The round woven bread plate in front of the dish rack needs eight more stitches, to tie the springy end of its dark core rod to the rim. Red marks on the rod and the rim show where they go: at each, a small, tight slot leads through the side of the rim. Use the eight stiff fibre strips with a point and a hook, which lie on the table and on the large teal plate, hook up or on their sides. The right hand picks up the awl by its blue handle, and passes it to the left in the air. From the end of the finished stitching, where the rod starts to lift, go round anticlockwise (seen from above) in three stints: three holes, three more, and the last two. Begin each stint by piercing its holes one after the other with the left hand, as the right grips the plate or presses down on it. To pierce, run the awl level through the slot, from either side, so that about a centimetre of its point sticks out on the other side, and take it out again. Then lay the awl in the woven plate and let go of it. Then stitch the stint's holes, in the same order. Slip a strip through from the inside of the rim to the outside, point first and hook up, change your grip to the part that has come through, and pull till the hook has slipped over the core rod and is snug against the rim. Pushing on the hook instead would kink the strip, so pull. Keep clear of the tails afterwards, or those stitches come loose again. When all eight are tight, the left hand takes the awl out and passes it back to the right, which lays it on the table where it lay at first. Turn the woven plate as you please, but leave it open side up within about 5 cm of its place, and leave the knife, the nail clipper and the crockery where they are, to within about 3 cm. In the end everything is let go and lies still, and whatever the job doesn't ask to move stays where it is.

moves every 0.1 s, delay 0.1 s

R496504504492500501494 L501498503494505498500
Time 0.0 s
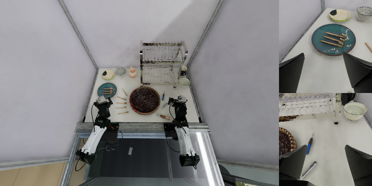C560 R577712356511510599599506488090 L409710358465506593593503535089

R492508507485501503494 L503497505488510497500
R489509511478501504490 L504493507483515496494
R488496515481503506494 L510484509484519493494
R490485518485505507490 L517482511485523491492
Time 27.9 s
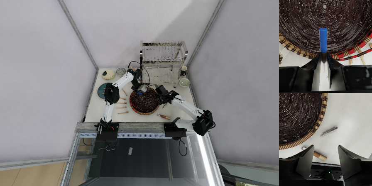C560 R548714349505588547594480527056 L490720379531592476441499419013

R500513487483526505500 L491512504502503506490
R498512487483526505500 L491511503501501506490
R497512486483526505500 L491511502501501506490
R496512485483525505500 L492510501500500505490
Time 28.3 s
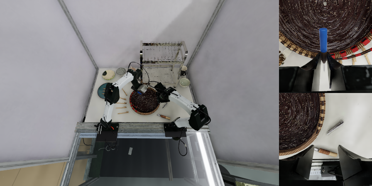C560 R546718349509594533599490502056 L489721380529593478438501422013

R496511485483525505500 L494509500500500504490
R496511485483525505495 L497506500
R495511485482526505495 L499505500
R496510485483524505500 L500503500
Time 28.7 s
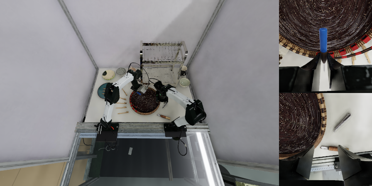C560 R544721349508597522598496482054 L488723381526594479438500422013

R496508484483522504500 L500502500
R497506484485518503500
R497505484485517503500
R498506484485517502500
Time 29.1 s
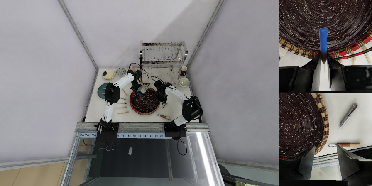C560 R541724349504599510592500460052 L487724381525594478438499422013

R498506484485517502500
R500504484487512501500
R501501485490507500500
R503498485492504499500
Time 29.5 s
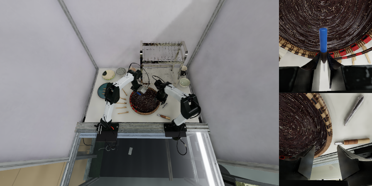C560 R540726349501600504586501448052 L487724381525594478438499422013

R505498486492502498500
R505498486493501498500
R506498486493500498500
R506499486493500497500
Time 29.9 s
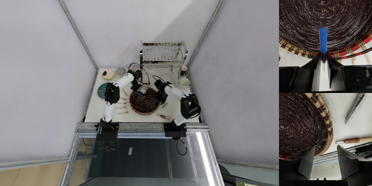C560 R539726348501600503585501447052 L487724381525594478438499422013

R505499489494500498500
R504500492496500498500
R502500496
R501500498
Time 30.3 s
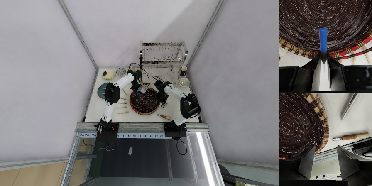C560 R540725346502600497585497447052 L487724381525594478438499422013

hold
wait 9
R501509505501498500500
R502516509501496500500
R503517508500495500500
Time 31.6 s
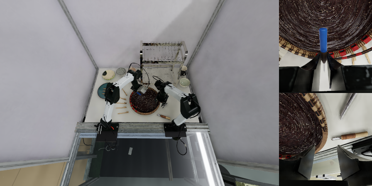C560 R541726346503600497585496447052 L487724380526594478438499422013

R504519507500495500500
R504518504500495500500
R504516501500495500500
R504516499500496499500
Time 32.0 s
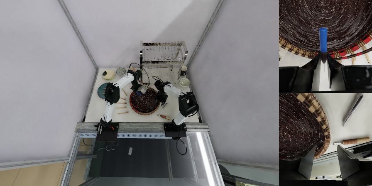C560 R541730348502600497586496448052 L487724380526594478438499422013

R503515498500496499500
R503514497500497499500
R504515497499497499500
R504515497499497499500
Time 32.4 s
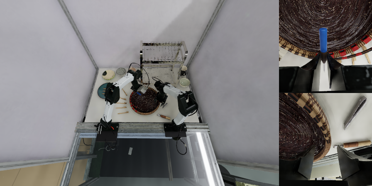C560 R541733349502600497586497449052 L487724380526594478438499422013

R504515497499497499500
R504512496500497499500
R504509496500497500500
R504506496500497499500
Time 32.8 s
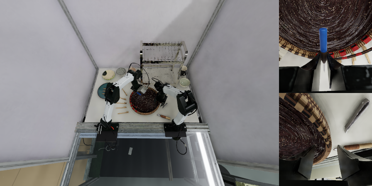C560 R541735349502600497586496449052 L487724380526594478438499422013

R504505497500497499500
R504504497500497499500
R504504496499497499500
R504504497
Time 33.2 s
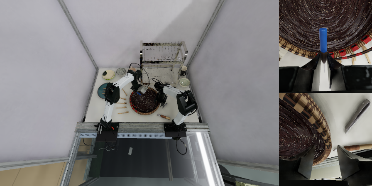C560 R541736348502600497587497450052 L487724380526594478438499422013

R503503498
R502502499
hold
hold
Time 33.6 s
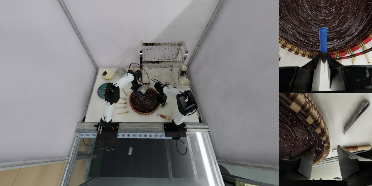C560 R541737348503600497587496452052 L488724380526594478438499422013

hold
R501500500500500500460
R500500500500500500460
R500500500500500500460
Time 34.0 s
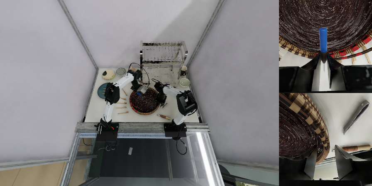C560 R542737348503600497587496452014 L488724380526594478438499422013

R500500500500500500486
R500500500500500500487
R500500500500500500487
R500500500500500500487
R500502500
R500503500
R500503500
R500503500
R500503500
R500503500
R500503500
R500503499
R500503500
R500503499
R500503499 L512499491500498500490
R500503499 L524499482500496500490
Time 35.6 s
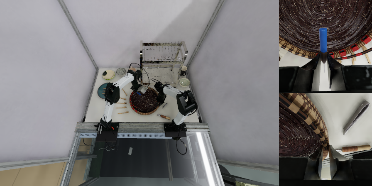C560 R542737348503600497587496452014 L488724380526594478438499422013

R500503499 L528499479500495500490
R500503499 L526504483500497500490
R500503499 L516509490500498500490
R500503499 L506515498500500500490
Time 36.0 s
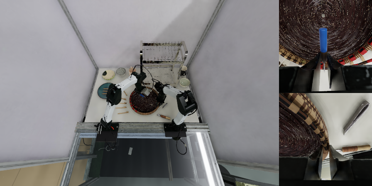C560 R542737348503600497587496452014 L497724374525594478437499422013

R500503499 L500521503499502500490
R500503499 L498526503499504501490
R500503499 L497528503498505501490
R500503499 L496530502498505502490
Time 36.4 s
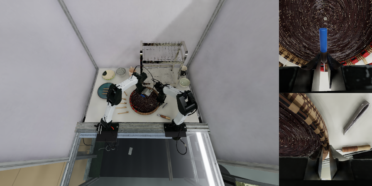C560 R542737348503600497587496452014 L498725374526594479436501423013

R500503499 L496528501497503502490
R500503499 L495526501497503502490
R500503499 L495525501497503502490
R500503499 L494526501497503502490
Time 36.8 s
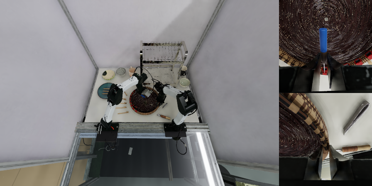C560 R542737348503600497587496452014 L498728375526594478433501426013

R500503499 L494528501497503502490
R500503499 L494526501497503502490
R500503499 L494523500497502502490
R500503499 L494520499497501502490
